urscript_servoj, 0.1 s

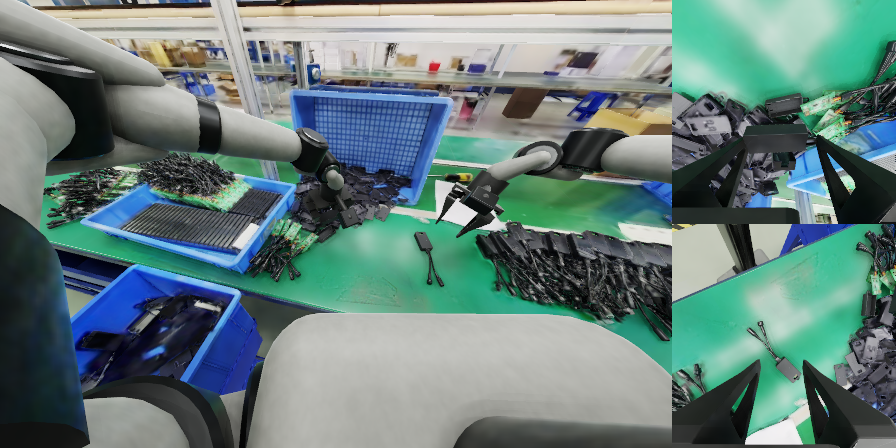R joints -65 81 -64 -109 12 -39 -76, 374 -211 155, -20 39 -90, 65 74 17, 51. L joints -90 38 -92 -100 -13 -1 -66, 476 89 95, 15 14 -98, -53 85 4, 83. Torso joints 520. Base. Camera 62 61 482, 70 0 -72, 1 -100 0
servoj([-1.1355, 1.4208, -1.1236, -1.8971, 0.2162, -0.6776, -1.3279]) # right
rq_move(112) # right
servoj([-1.5740, 0.6635, -1.6017, -1.7402, -0.2287, -0.0138, -1.1481]) # left
rq_move(21) # left
set_torso([0.520])
set_base([0.000, 0.000, 0.0000])

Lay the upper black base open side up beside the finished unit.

servoj([-1.1247, 1.4075, -1.1271, -1.8886, 0.2649, -0.6601, -1.3322]) # right
rq_move(108) # right
servoj([-1.5867, 0.7263, -1.5928, -1.7703, -0.2169, -0.0829, -1.1128]) # left
rq_move(137) # left
set_base([0.000, 0.000, 0.0004])
